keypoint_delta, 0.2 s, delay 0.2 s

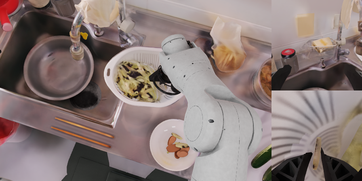R 121 906 299, -1 100 0, -97 0 -26, 19. L -440 656 344, 72 26 64, 66 1 -75, 82. Camera 937, 0 96 28, 100 0 0

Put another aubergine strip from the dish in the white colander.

R500468492503500503495499497
